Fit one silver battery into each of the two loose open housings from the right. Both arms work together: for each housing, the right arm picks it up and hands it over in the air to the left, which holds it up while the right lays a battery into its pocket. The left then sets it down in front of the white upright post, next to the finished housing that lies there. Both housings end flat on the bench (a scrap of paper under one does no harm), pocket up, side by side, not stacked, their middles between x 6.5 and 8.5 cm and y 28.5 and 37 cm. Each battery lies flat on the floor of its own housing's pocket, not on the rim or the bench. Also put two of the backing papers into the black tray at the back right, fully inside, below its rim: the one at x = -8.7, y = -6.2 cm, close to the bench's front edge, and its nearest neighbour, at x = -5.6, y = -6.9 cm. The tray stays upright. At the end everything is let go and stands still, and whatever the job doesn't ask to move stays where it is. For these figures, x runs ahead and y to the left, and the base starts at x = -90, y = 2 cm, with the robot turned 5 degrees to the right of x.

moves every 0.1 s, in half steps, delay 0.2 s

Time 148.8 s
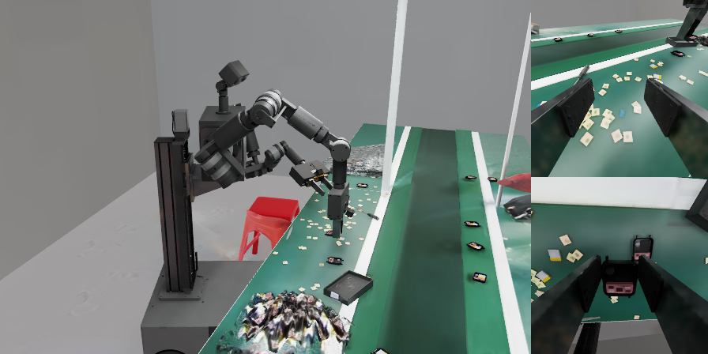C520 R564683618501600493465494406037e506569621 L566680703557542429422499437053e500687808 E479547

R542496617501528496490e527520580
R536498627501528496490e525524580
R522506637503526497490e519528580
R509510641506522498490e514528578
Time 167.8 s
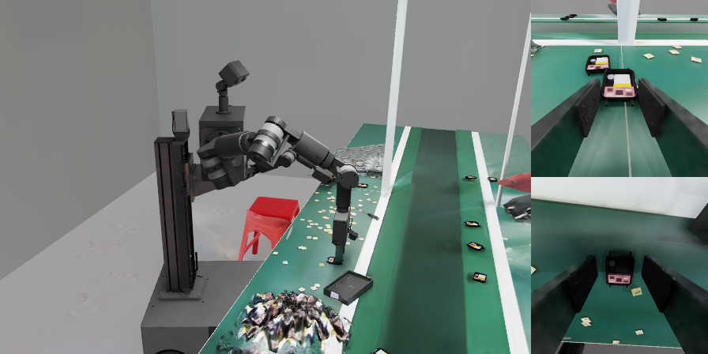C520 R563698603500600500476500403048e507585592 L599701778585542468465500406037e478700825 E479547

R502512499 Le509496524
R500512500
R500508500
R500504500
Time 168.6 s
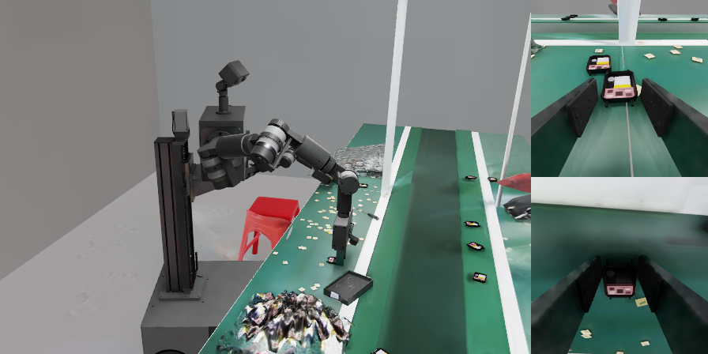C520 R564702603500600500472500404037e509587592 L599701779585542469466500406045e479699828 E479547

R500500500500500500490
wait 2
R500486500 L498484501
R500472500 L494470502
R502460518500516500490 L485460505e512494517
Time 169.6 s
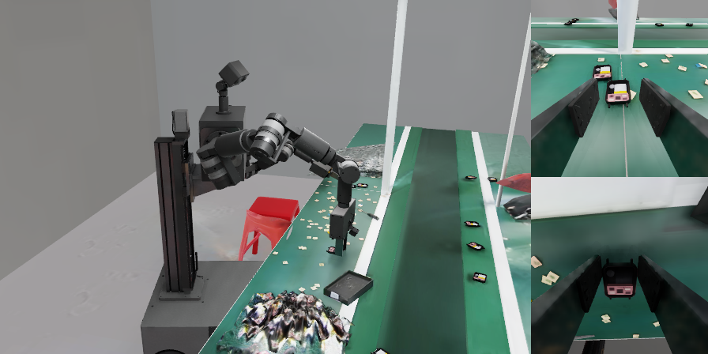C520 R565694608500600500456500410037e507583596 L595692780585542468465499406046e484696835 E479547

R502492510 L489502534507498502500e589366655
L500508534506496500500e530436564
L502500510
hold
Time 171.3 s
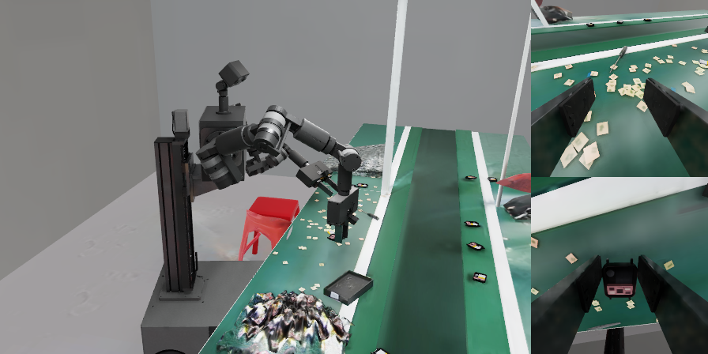C520 R566688616500600501446501416037e508579601 L575688723565545439432500427052e502688824 E479547

L470470441495512498500e493494456
L488488479e497498486
L499498496
hold
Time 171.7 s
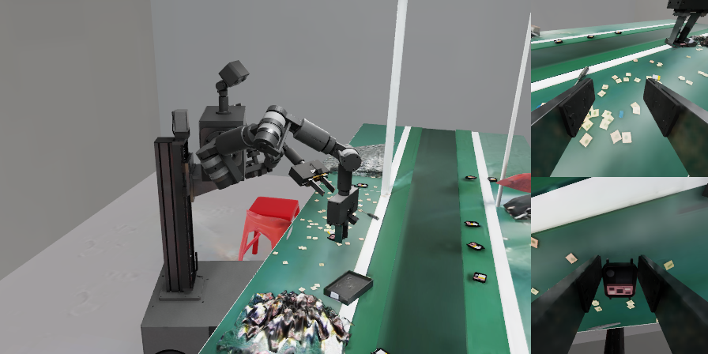C520 R566688616500600501446501416037e508579601 L565679703557541429422500437052e500687808 E479547

hold
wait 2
R505498507500502500490e502498506
R516494526498508501490e514496527
R530488553496512499490e528494554
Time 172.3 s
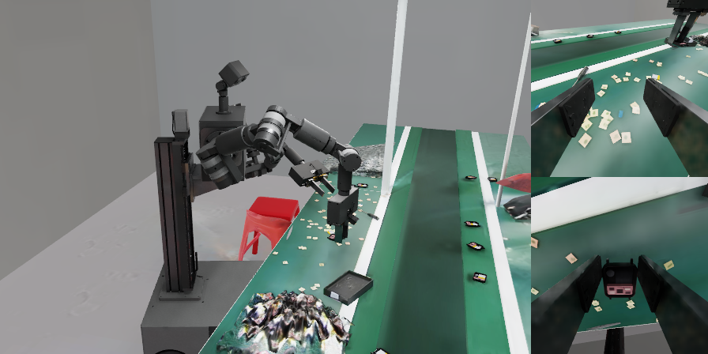C520 R566688616500600501446501416037e508579601 L565680703557541429422500437052e500687808 E479547

R538486582496516499490e535496579
R541486613496520499490e541500600
R539486641495520498490e539504618
R528490664497516499490e529510626
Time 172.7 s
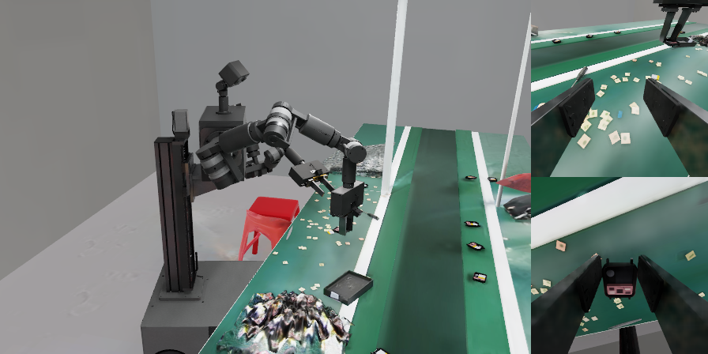C520 R571686626500600498438499421037e513578611 L565680702557541429422500438052e500687808 E479547

R516494677501516497490e520518629
R498500682504514499490e508520621
R481504675504510501490e501524613
R473504653504508501490e492522595
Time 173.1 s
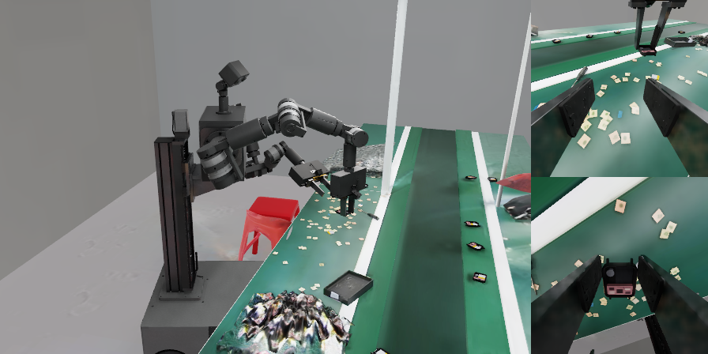C520 R577684664501600498426499433037e519581640 L565680702557541429422500438052e500687808 E479547

R471504617e491518569
R479504570503500501490e494512541
R490502525e497504516
R498498505
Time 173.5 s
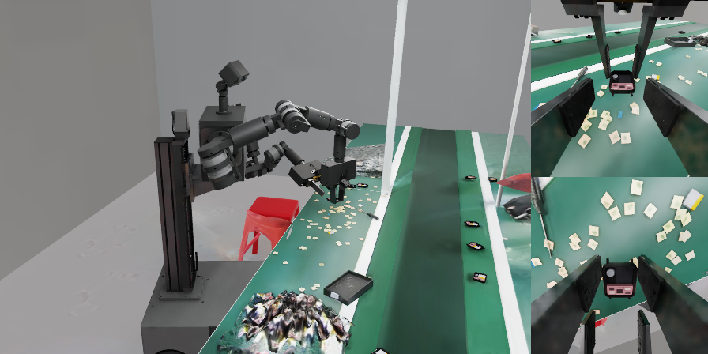C520 R572685693500600500422500437037e518585658 L565680703557541429422500437052e500687808 E479547

R500498500
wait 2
L504506494e495500491
L511520483e484504478
L513526484e482506479
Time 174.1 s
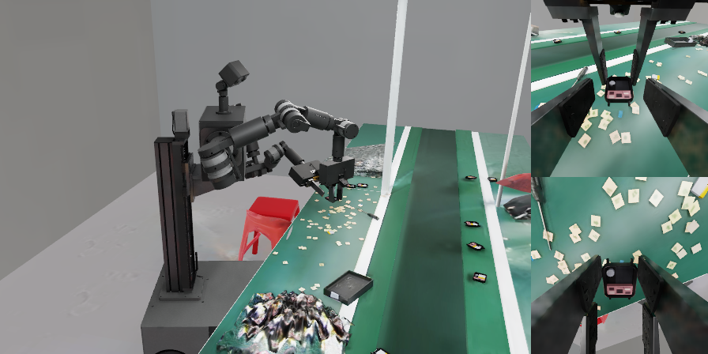C520 R571685695500600501422500437037e518585659 L566680703557542429422500437052e500688808 E479547

L505510492e491502486
hold
hold
hold
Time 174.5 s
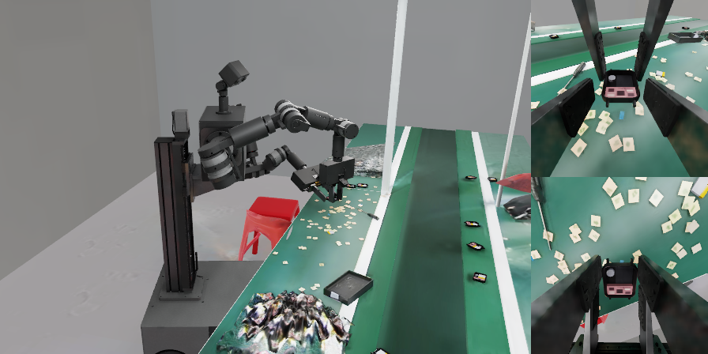C520 R571685695500600501422500437037e518585659 L567685701557543429422500437052e497689805 E479547

hold
L500500500502498499474
L500500500500498500474
L502500499500500500490
L499500498500500500490
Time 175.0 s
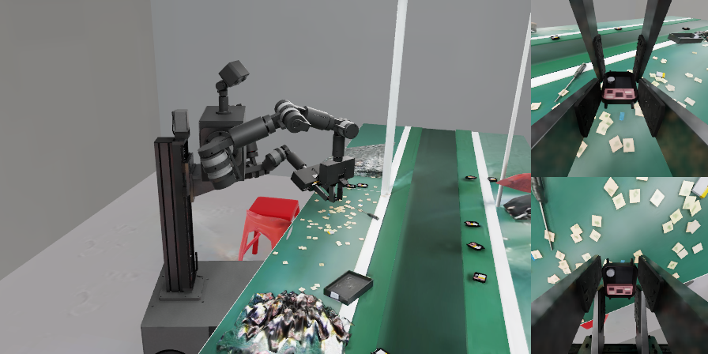C520 R572685695500600501422501437037e518585659 L567684701557542430422500437037e497689805 E479547

L500500500500500500490
hold
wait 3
R500500500500500500514
R502500499500500500512
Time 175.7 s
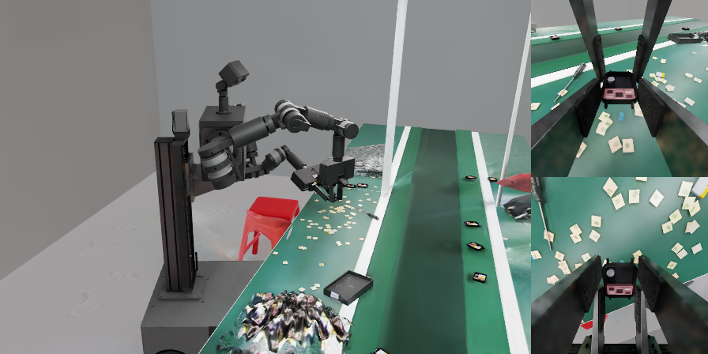C520 R572685695500600501422500437037e518585659 L567684700557542430422500437037e497689805 E479547

hold
hold
hold
hold
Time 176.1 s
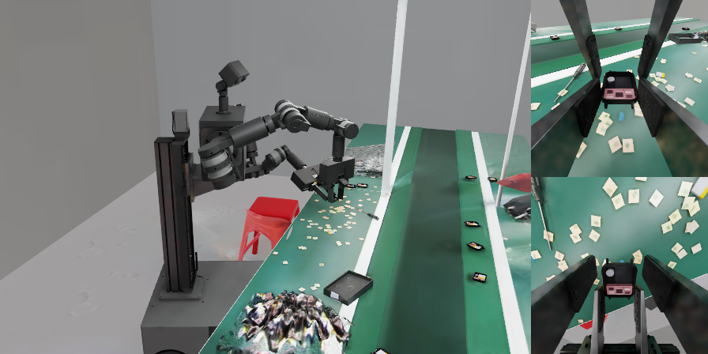C520 R572685695500600501422500437049e518585659 L567684700557542430422500437037e497689805 E479547

R503484497
R506470494
R516464479500502500491
R526460467500502500491
R516478479
R502496495
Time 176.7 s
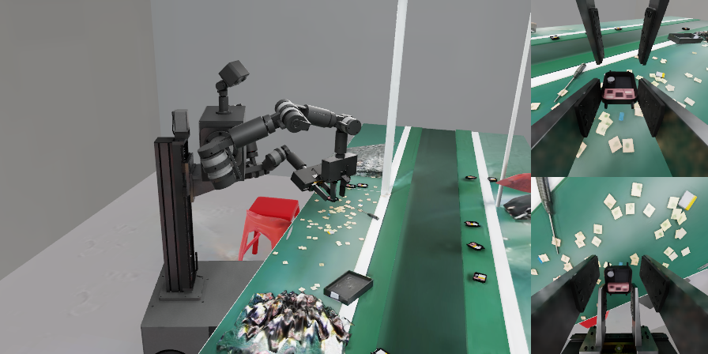C520 R574679692499600501422500438042e518585658 L567684700557542430422500437037e497689805 E479547

hold
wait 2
R501502496498496501500e502500499
R502508482498490501500e503500490
R500520466498480501500e505496479
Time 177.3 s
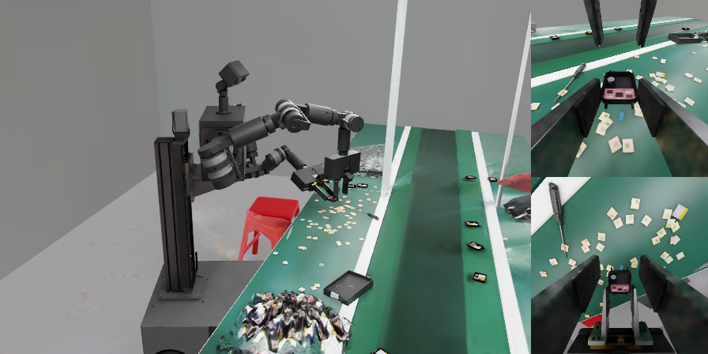C520 R576677690500600501421500438041e519584657 L567684700557542430422500437037e497689805 E479547

R497528452496472501500e507496468
R496534442497464503500e511498460
R490540438497456503500e511498454
R488542436497452503500e509496448
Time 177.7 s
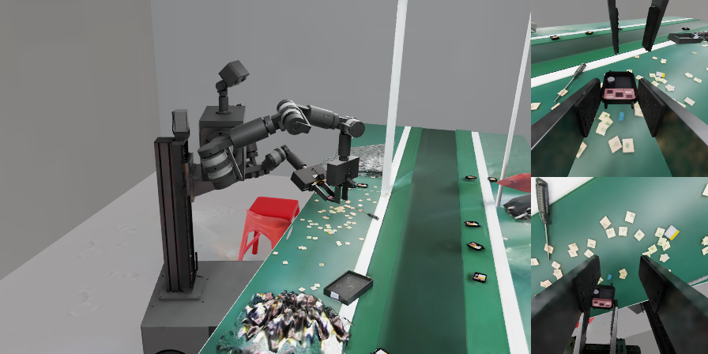C520 R575682682498600498435498424041e520584651 L567684700557542430422500437037e497689805 E479547

R484542440499448503500e508498446
R480542444501444502500e505498443
R478536452503442501500e503500444
R476532462503444503500e502502446
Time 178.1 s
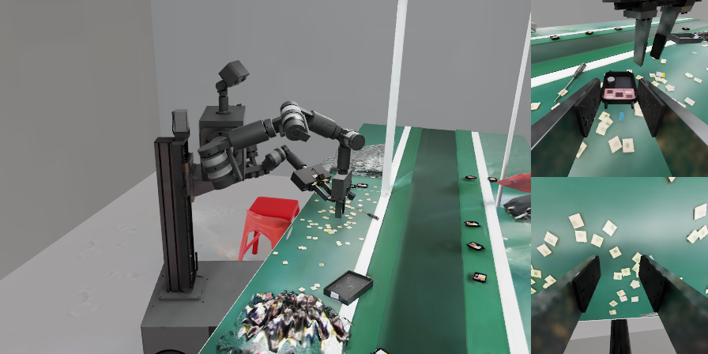C520 R572691668498600496469495405041e522583640 L567684700557542430422500437037e497689805 E479547

R478528470504448501500e501502451
R480524480506454498500e499500456
R484516486506462498500e497502463
R488510491504472499500e499502473
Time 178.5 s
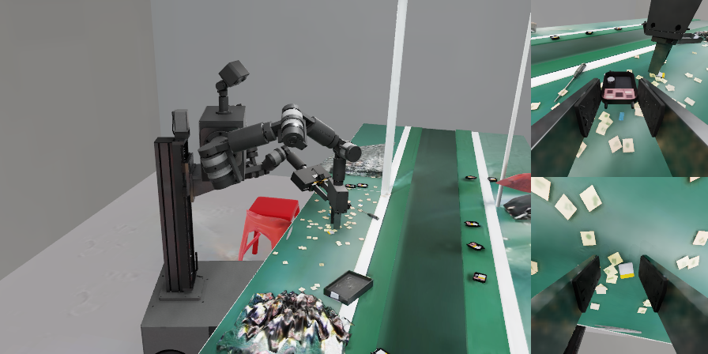C520 R567698661498600498511498401041e522584629 L567684700557542430422500437037e497689805 E479547

R492506496502484499500e499500485
Re501500496
hold
hold
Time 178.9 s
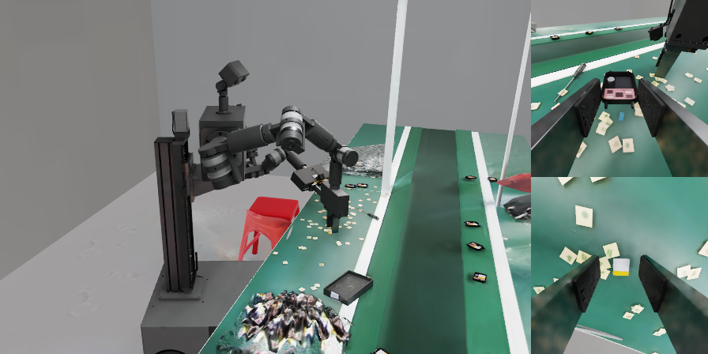C520 R565700659500600500529500404041e522584624 L567684700557542430422500437037e497689805 E479547

hold
hold
R502500499500502500485
R504502499500506500485
R506504498500508500495
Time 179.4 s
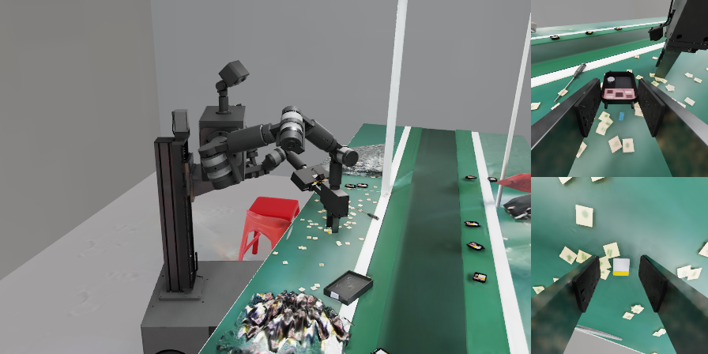C520 R564700659499600500529500404036e522584624 L567684700557542430422500437037e497689805 E479547

R504504499
R502504499
R502506499
R500506500500502500500
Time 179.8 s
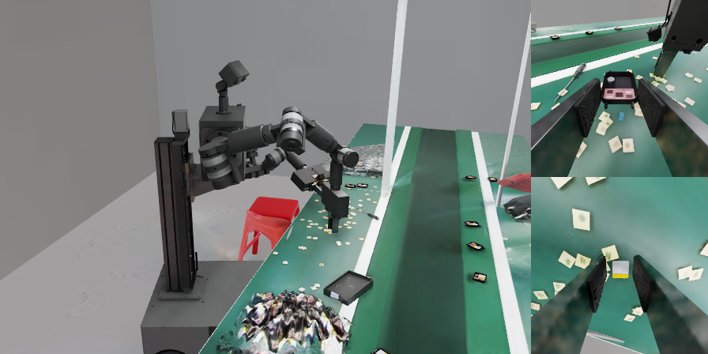C520 R565701659500600501526501404027e522585624 L567684700557542430422500437037e497689805 E479547

R500504500
R500502500
R500504500
hold
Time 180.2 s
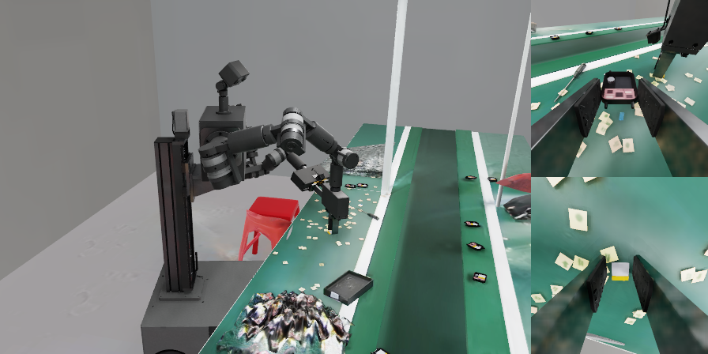C520 R565702659500600501526501403027e522585624 L567684700557542430422500437037e497689805 E479547

R500504500
hold
R502502499
R502504499
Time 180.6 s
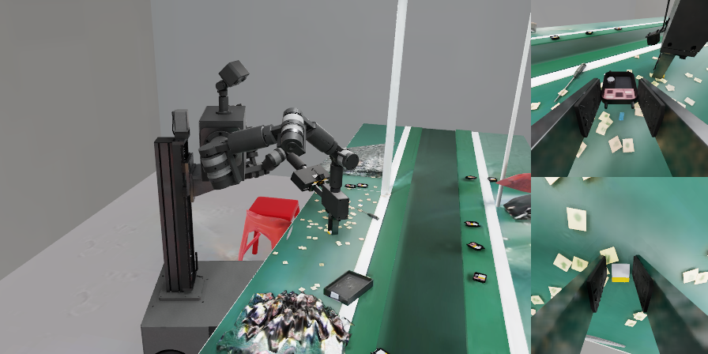C520 R565703659500600501526501403027e523585624 L567684700557542430422500437037e497689805 E479547

R500500500
R500500500
R500500500
R500496500
R499496498
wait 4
R500498500500500500481
R500498500500500500481
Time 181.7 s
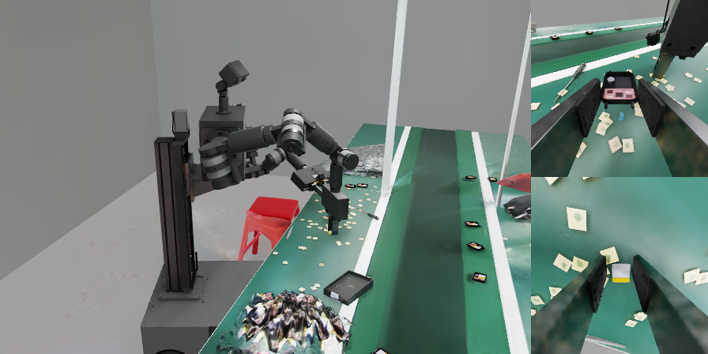C520 R565703659500600501525501403027e523586624 L567684700557542430422500437037e497689805 E479547

R500500500500500500494
R500500500500500500494
R502500499500500500494
R500478500
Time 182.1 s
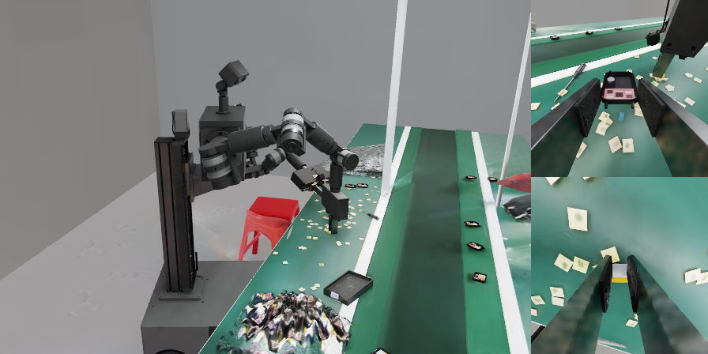C520 R565703659499600501525501403015e523585624 L567684700557542430422500437037e497689805 E479547

R500456500
R511436517500516500490
R519424536500532500490
R528424554500534500490
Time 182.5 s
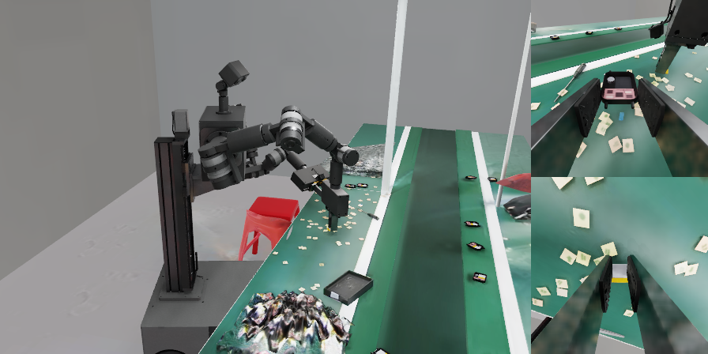C520 R565699659499600500525500403015e521584624 L567684700557542430422500437037e497689805 E479547

R535428568500534500490
R520460544500518500490
R502492512
hold
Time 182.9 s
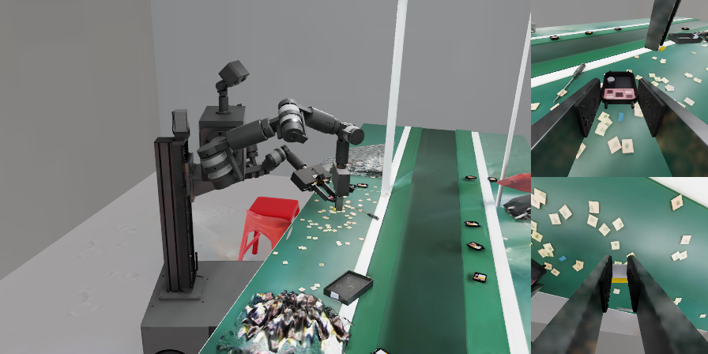C520 R572682670500600501499501400015e520580634 L567684700557542430422500437037e497689805 E479547

hold
hold
R499500503500504500490e499498503
R495502510501516502490e499498515
R493504522499530503490e497500533
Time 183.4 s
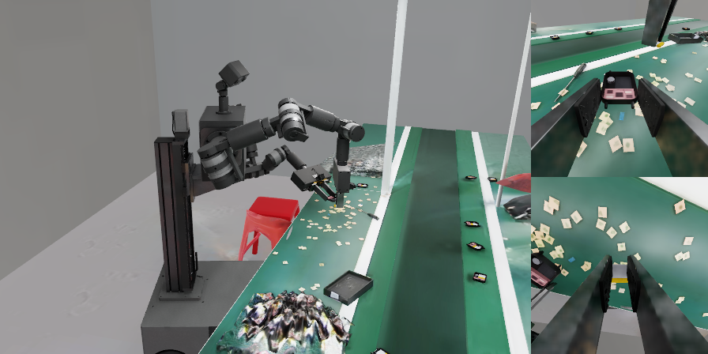C520 R572681671500600501498501400014e520580636 L567684701557542430422500437037e497689805 E479547

R493504534497542503490e496502548
R494502543497550503490e494504560
R494502549498554501490e491504563
R498500554499554498490e486506562
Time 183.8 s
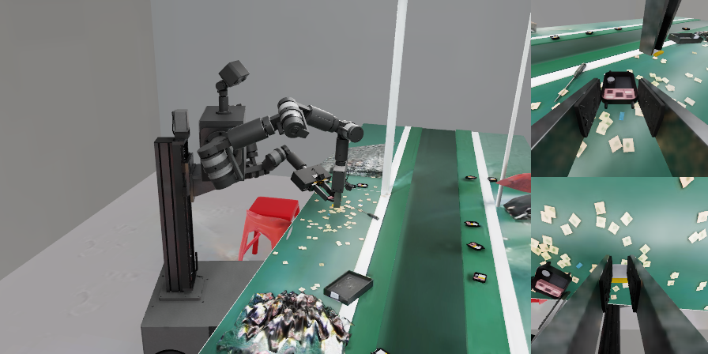C520 R570683677497600500472499404014e519580643 L567684701557542430422500437037e497689805 E479547

R501496555499552498490e486508562
R500494553499548498490e484510557
R501494549501538496490e485508548
R501496538501528496490e488504536
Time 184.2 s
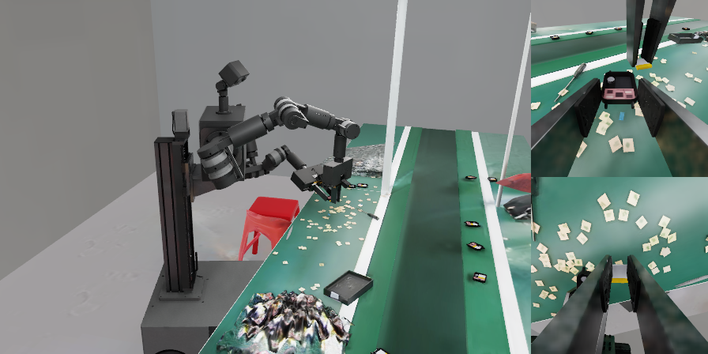C520 R570683686497600500439498421014e517582655 L567684701557542430422500437037e497689805 E479547

R502496523501518497490e493504522
R499498509500506500490e497502510
hold
hold
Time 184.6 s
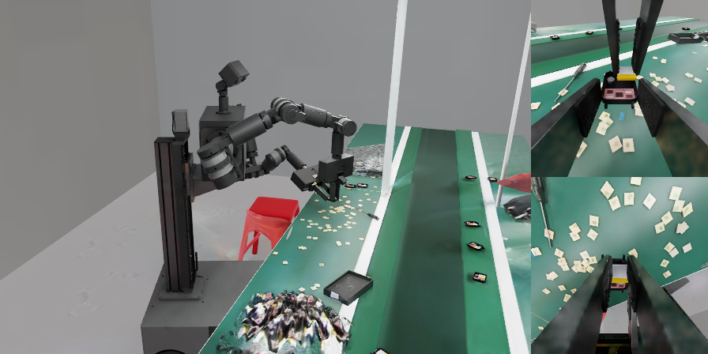C520 R570682694499600500423500436014e515583663 L567684701557542430422500437037e497689805 E479547

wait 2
R501500504
R500500506
R500500506
R500502506
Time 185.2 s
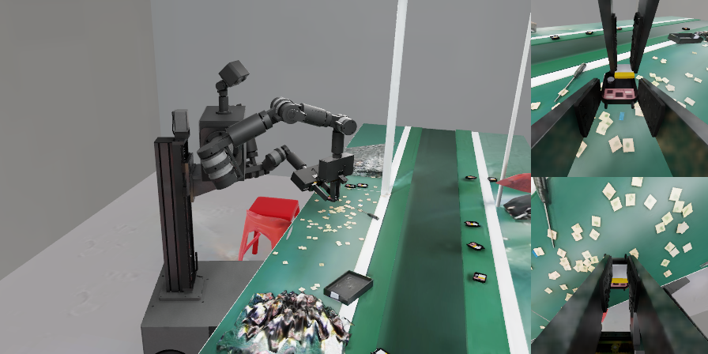C520 R571681695500600500423500436014e514583663 L567684701557542430422500437037e497689805 E479547

R499500504
Re507498489
Re507498489
hold
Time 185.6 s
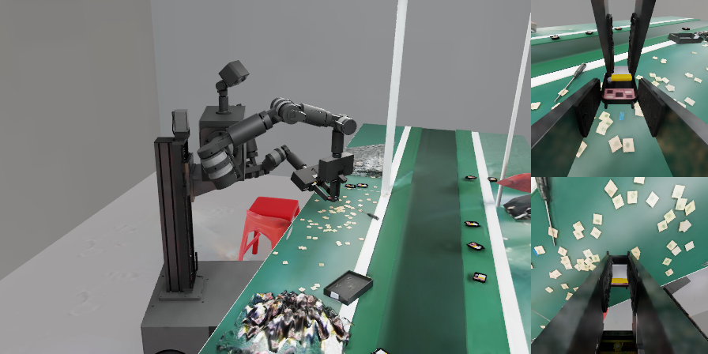C520 R571681696500600500423500436015e515584664 L567684701557542430422500437037e497689805 E479547

hold
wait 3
R501502502
R499504503
R498508501
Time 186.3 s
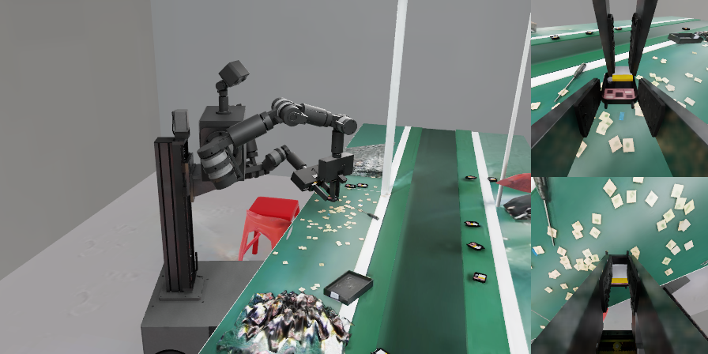C520 R570681696499600500423499436015e515584663 L567684701557542430422500437037e497689805 E479547

R501510502
R500506500500502500514
R500502500500502500509e505498490
hold
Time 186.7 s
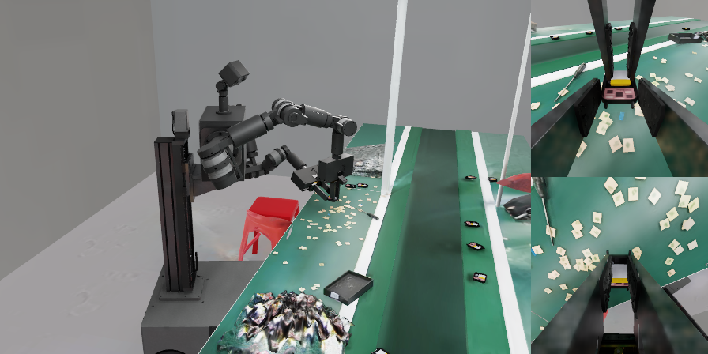C520 R570683696499600500423500437018e516584663 L567684701557542430422500437037e497689805 E479547

hold
hold
hold
hold
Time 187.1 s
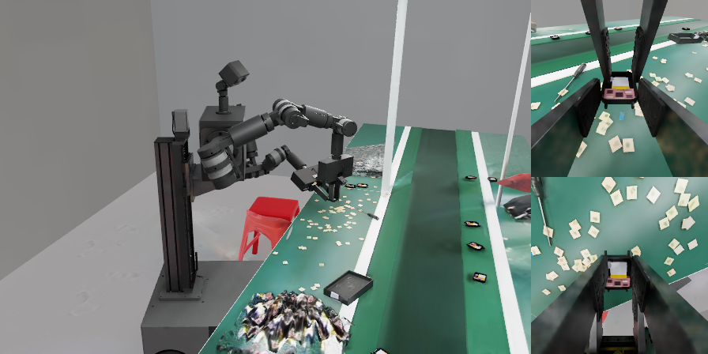C520 R570683696499600500422499437024e516584662 L567684701557542430422500437037e497689805 E479547

R503484497
R504468494
R516460479500500500507
R528456466500498500507
R517476477
R502496495
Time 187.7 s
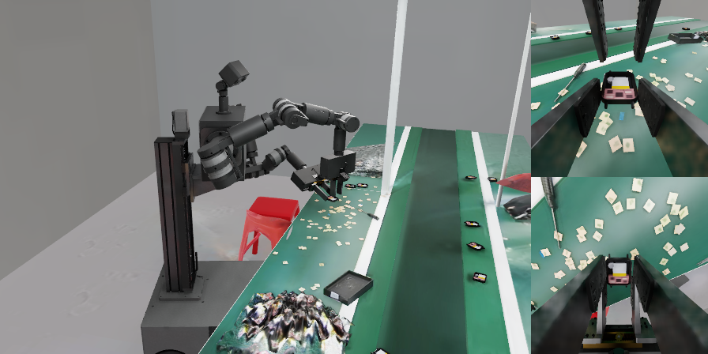C520 R573677693499600501423500437029e516584660 L567684701557542430422500437037e497689805 E479547

hold
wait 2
L518502521498492501490e492506503
L562512582494476502490e473520518
L605528660494458502490e451536535
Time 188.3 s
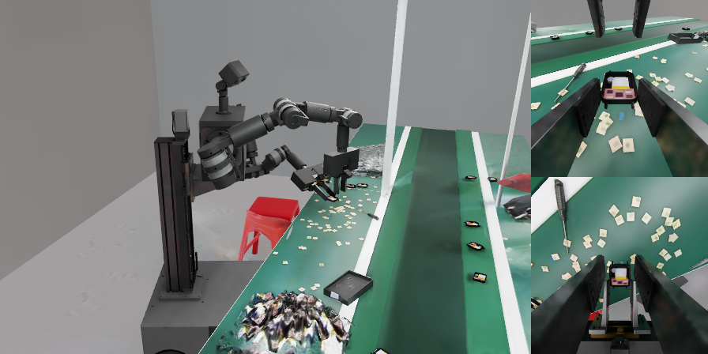C520 R575674692500600501423500437030e517583659 L568684701558542430423500436038e495689806 E479547

L617548721497446503490e435542543
L601562753503442501490e427538544
L564560734506448500490e432530540
L530540653506468500490e456516525
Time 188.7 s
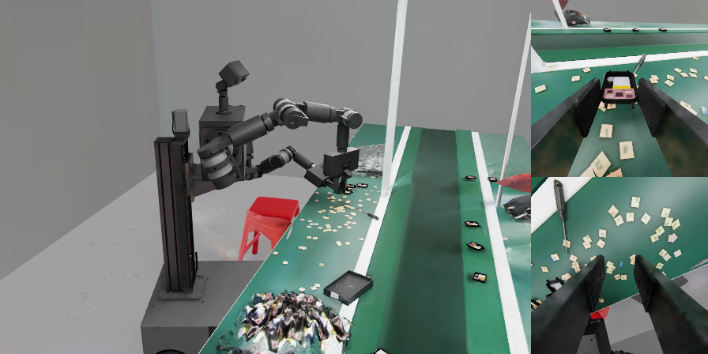C520 R575674691500600501423500437030e517583659 L587689731574541447443496418038e488695811 E479547

L509516559504488501490e482506509
L500502511
hold
hold
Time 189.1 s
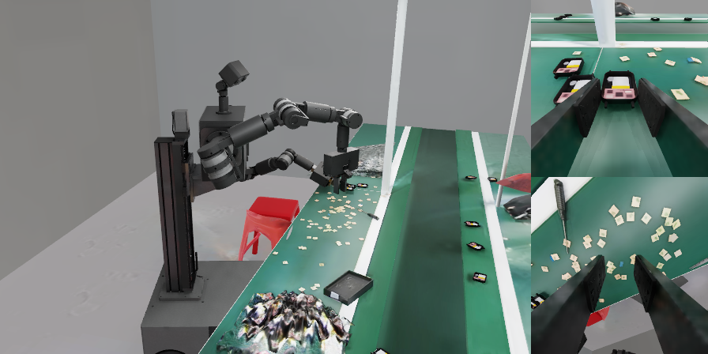C520 R575674692500600501423500437030e517583659 L595699766585543470467500406038e477699817 E479547

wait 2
L504500499
L506502498
L506502498e520496533
L505502496e528496541
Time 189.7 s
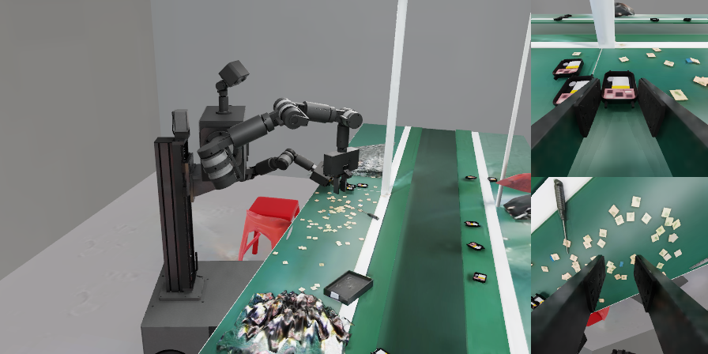C520 R575674692500600501423500437030e517583659 L595699766585543470466500406038e478699817 E479547

L508502497
L508504497
L504504499
L502504499e511496526
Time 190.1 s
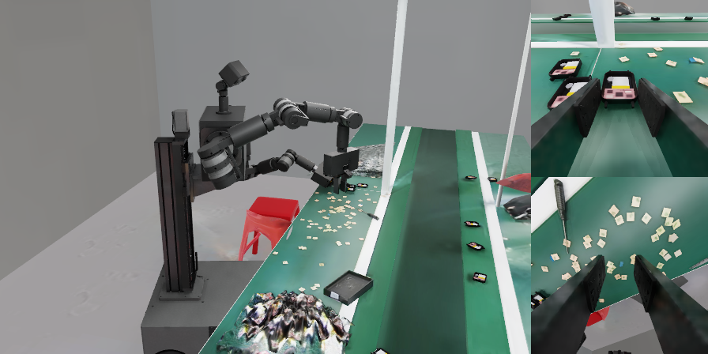C520 R575674692500600501423500437030e517583659 L597700766585543470466501406038e481699822 E479547

L500506500e515496531
L501506502
hold
L500502500
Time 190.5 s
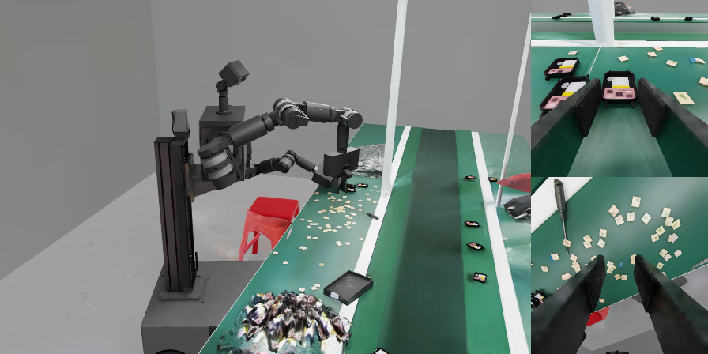C520 R575674692500600501423500437030e517583659 L597700765585543470467500406038e483698825 E479547

L500504500
Le508496516
L500502500e509496518
L500504500
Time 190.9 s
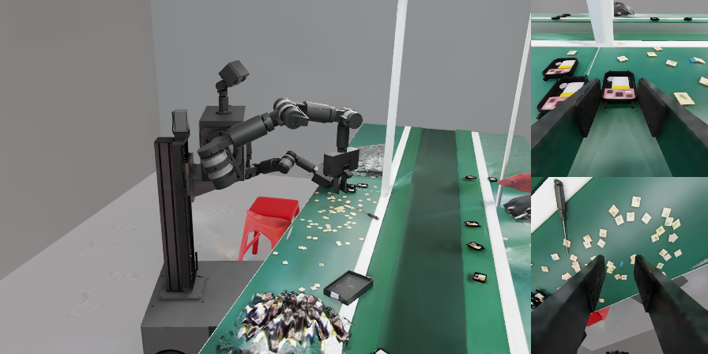C520 R575674692500600501423500437030e517583659 L597701765585542470466500406038e484698825 E479547

L500504500
L500504500
L500500500
L500500500
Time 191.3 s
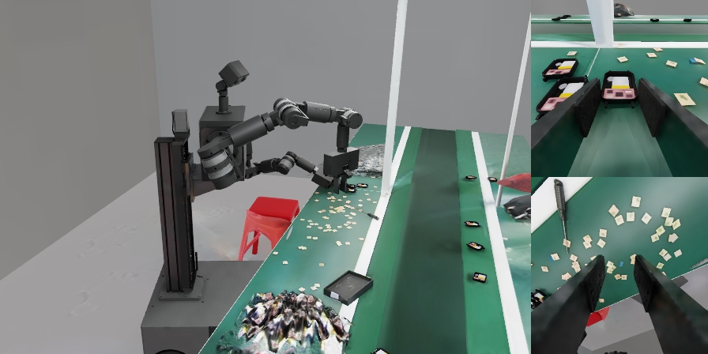C520 R575674692500600501423500437030e517583659 L598701765586542469466500406038e484698827 E479547

hold
L498500501
hold
R497502499e497496499
R492512501e495492498
R482522502e491486499
R472532504500498500500e485482499
R463540503e483478500
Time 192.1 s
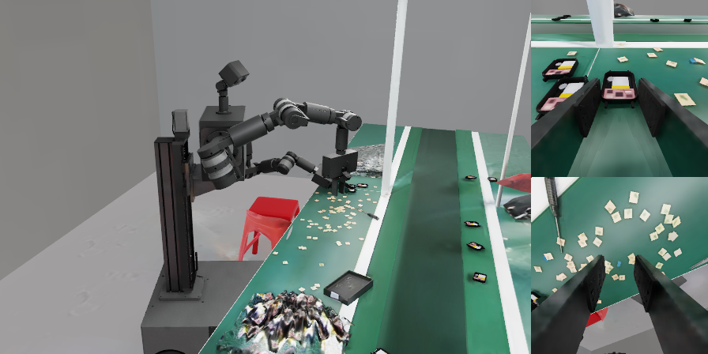C520 R573677691498600500423499436030e517583659 L598701765586542469466500406038e484698827 E479547

R453544500501498497500e480474499
R445546496501496497500e477472500
R434548494e479476501
R433544492e479478501
